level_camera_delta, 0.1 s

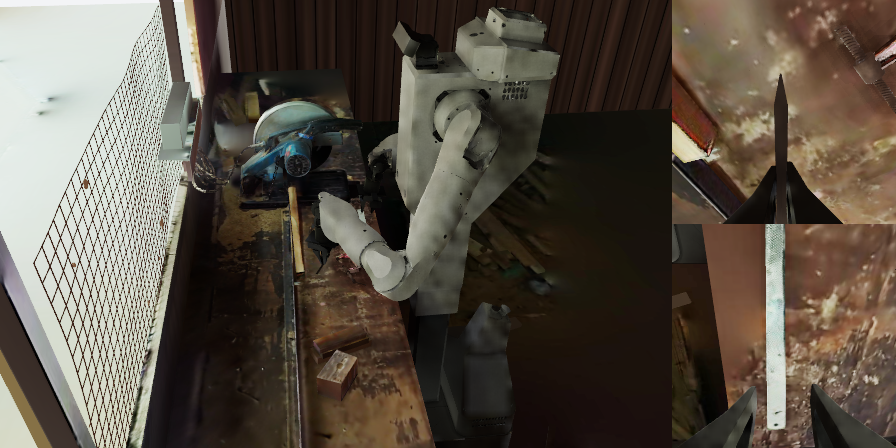R 115 1249 1918, -14 99 2, -98 -14 -11, 33. L -41 1255 1618, -1 100 -3, 93 0 -36, 6. Camera 1337, 0 56 83, 100 0 0

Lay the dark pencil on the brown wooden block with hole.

R500500500500500500501 L504498460500501499497
